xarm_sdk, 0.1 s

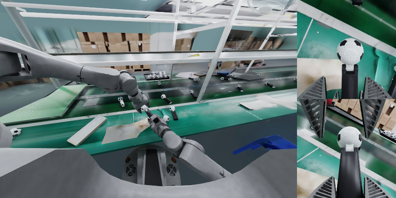R 252 -2 102, 88 29 -37, 44 -80 40, 48. L 270 54 173, 44 -21 -87, 43 -81 41, 66. Base. Camera -234 23 600, 84 0 -55, 0 -100 0
right.set_servo_cartesian([252.4, -2.5, 102.0, 132.5, -56.7, 70.8])
right.set_gripper_position(343)
left.set_servo_cartesian([269.9, 54.2, 172.8, 154.8, -15.2, 34.9])
left.set_gripper_position(469)
base.move(0.0, 0.0, 0.0)

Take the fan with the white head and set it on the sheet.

right.set_servo_cartesian([251.3, 0.7, 101.9, 132.5, -56.7, 70.8])
right.set_gripper_position(42)
left.set_servo_cartesian([275.5, 43.7, 170.8, 155.0, -15.1, 34.7])
left.set_gripper_position(480)
base.move(-0.1, 0.0, 0.0)
